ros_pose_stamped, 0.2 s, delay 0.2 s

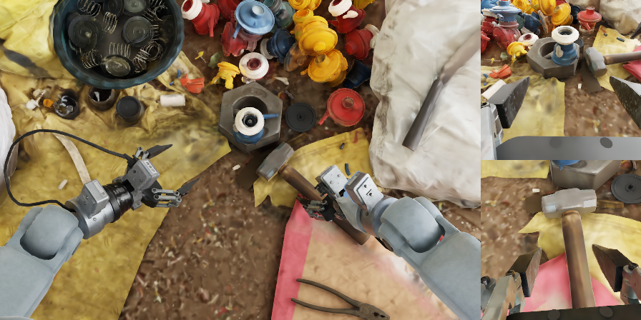R 390 -39 86, 27 53 -80, 85 -52 -6, 59. L 365 219 167, 69 -54 -47, -62 -79 0, 87. Camera 115 43 1222, 26 6 -96, 23 -97 0
right_pose: {position: {x: 0.3897, y: -0.0389, z: 0.0862}, orientation: {x: -0.833, y: -0.456, z: -0.258, w: 0.176}}
right_gripper: {position: 0.0592}
left_pose: {position: {x: 0.3649, y: 0.2187, z: 0.1668}, orientation: {x: 0.811, y: -0.281, z: 0.485, w: 0.167}}
left_gripper: {position: 0.0873}

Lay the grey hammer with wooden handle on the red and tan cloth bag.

right_pose: {position: {x: 0.4232, y: -0.0095, z: 0.0871}, orientation: {x: -0.836, y: -0.474, z: -0.242, w: 0.135}}
right_gripper: {position: 0.0597}
left_pose: {position: {x: 0.3649, y: 0.2187, z: 0.1668}, orientation: {x: 0.811, y: -0.282, z: 0.485, w: 0.167}}
left_gripper: {position: 0.0876}
